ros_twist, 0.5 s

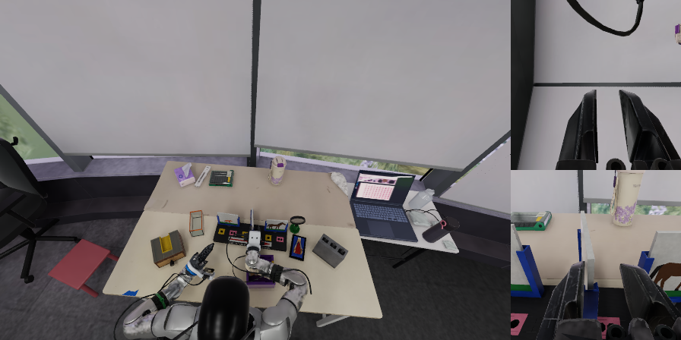R 390 -52 124, 99 2 -13, 2 -100 0, 29. L 253 117 204, 65 -57 50, 58 -5 -82, 19. Camera -56 -62 1019, 67 3 -74, 8 -100 3

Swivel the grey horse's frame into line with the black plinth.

right_twist: {linear: {x: 0.023, y: -0.040, z: 0.000}, angular: {x: 0.01, y: 0.00, z: -0.59}}
right_gripper: {position: 0.030}
left_twist: {linear: {x: 0.013, y: -0.006, z: 0.038}, angular: {x: -0.03, y: 0.21, z: 0.02}}
left_gripper: {position: 0.019}
